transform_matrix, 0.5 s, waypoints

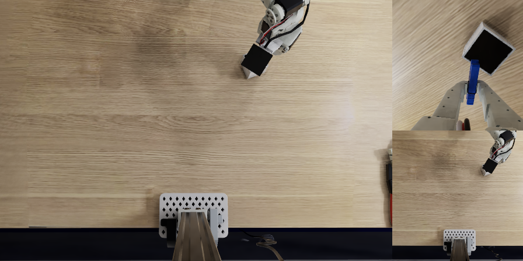R 221 148 76, 7 5 -100, -60 -80 -8, 8. Camera 492 -1 777, -16 1 -99, -3 100 1
matrix: 0.800 -0.596 0.070 0.221 -0.599 -0.799 0.045 0.148 0.029 -0.078 -0.997 0.076; gripper: 0.008

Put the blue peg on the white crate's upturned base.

matrix: 0.737 -0.672 0.066 0.231 -0.675 -0.737 0.034 0.121 0.026 -0.070 -0.997 0.070; gripper: 0.000
